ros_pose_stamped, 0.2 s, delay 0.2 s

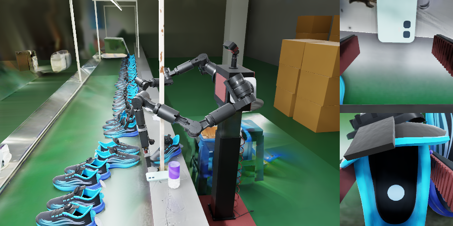R 709 -130 74, 47 4 -88, 9 -100 0, 73. L 547 462 100, -13 -2 -99, -11 99 0, 85. Camera 560 1711 847, -10 -93 -34, -99 11 0
right_pose: {position: {x: 0.7093, y: -0.1302, z: 0.0738}, orientation: {x: -0.969, y: -0.042, z: -0.242, w: 0.010}}
right_gripper: {position: 0.0732}
left_pose: {position: {x: 0.5474, y: 0.4625, z: 0.0998}, orientation: {x: 0.057, y: -0.996, z: 0.004, w: 0.063}}
left_gripper: {position: 0.0846}

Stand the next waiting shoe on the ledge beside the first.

right_pose: {position: {x: 0.7125, y: -0.1220, z: 0.1025}, orientation: {x: -0.970, y: -0.043, z: -0.240, w: 0.009}}
right_gripper: {position: 0.0326}
left_pose: {position: {x: 0.5473, y: 0.4624, z: 0.0997}, orientation: {x: 0.057, y: -0.996, z: 0.005, w: 0.064}}
left_gripper: {position: 0.0856}
